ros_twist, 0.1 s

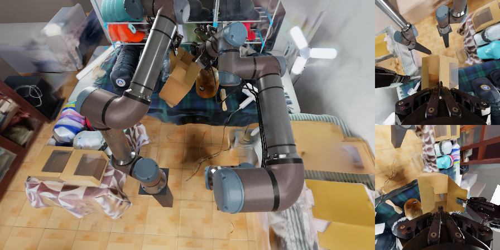R 442 26 515, 53 45 -72, 26 72 64, 1. L 491 126 510, -6 -21 -98, 32 92 -22, 3. Camera -280 6 1073, 53 5 -85, 5 -100 -3

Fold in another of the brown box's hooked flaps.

right_twist: {linear: {x: 0.000, y: 0.000, z: 0.000}, angular: {x: 0.00, y: 0.00, z: 0.00}}
right_gripper: {position: 0.000}
left_twist: {linear: {x: -0.022, y: 0.171, z: 0.049}, angular: {x: 0.19, y: 0.09, z: 0.96}}
left_gripper: {position: 0.000}
